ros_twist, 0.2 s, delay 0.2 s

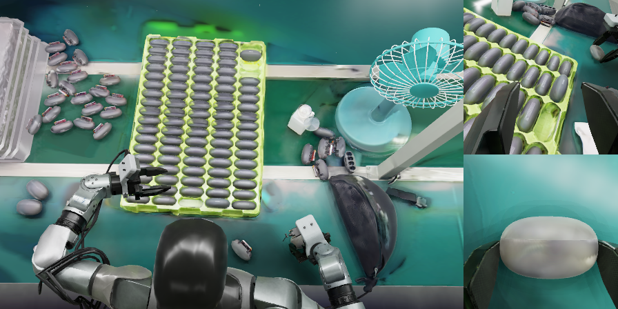R 151 -251 10, 37 19 -91, 44 -90 -1, 70. L 268 127 149, 23 -94 -26, -91 -30 29, 47. Camera 13 -45 1083, 33 0 -94, 5 -100 1

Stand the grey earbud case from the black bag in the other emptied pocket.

right_twist: {linear: {x: 0.074, y: 0.107, z: 0.132}, angular: {x: 0.01, y: -0.65, z: 0.30}}
right_gripper: {position: 0.029}
left_twist: {linear: {x: 0.000, y: 0.000, z: 0.000}, angular: {x: 0.00, y: 0.00, z: 0.00}}
left_gripper: {position: 0.046}
